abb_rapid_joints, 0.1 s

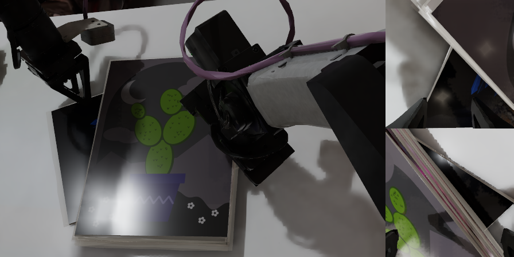R joints 39 100 53 -16 -5 82, 294 -55 50, 30 35 -89, -59 -66 -46, 89. L joints -11 133 102 -70 16 32, 381 189 33, -23 -24 -94, -62 -71 33, 39. Camera -114 -194 727, 51 23 -83, 12 -97 -20
T_ROB_R: MoveAbsJ [38.8,100.4,53.2,-15.6,-4.5,81.9], vmax, fine, tool0;
T_ROB_R: g_MoveTo 89.1;
T_ROB_L: MoveAbsJ [-10.7,132.8,102.3,-70.3,16.4,31.9], vmax, fine, tool0;
T_ROB_L: g_MoveTo 39.3;

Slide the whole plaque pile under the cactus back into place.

T_ROB_R: MoveAbsJ [38.8,103.2,52.6,-13.4,-5.1,81.1], vmax, fine, tool0;
T_ROB_R: g_MoveTo 89.3;
T_ROB_L: MoveAbsJ [-10.5,133.2,100.2,-67.4,16.4,32.1], vmax, fine, tool0;
T_ROB_L: g_MoveTo 39.8;
